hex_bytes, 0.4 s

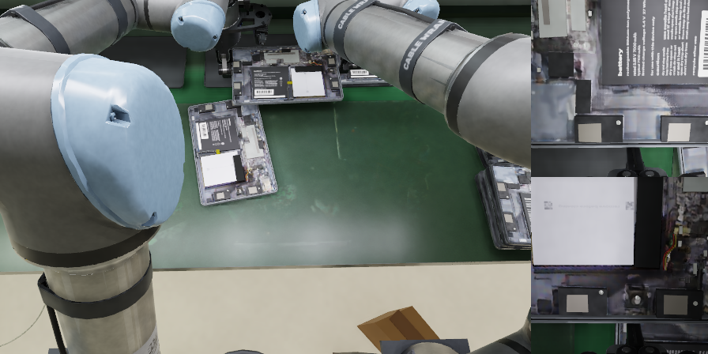R 193 694 597, 1 100 0, -6 0 100, 0. L -85 693 580, -1 100 1, 7 1 -100, 0. Camera 747, 1 91 41, 100 -1 0

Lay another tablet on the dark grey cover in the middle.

8C18D780480A80B824FFF7427148047F181182EFF5
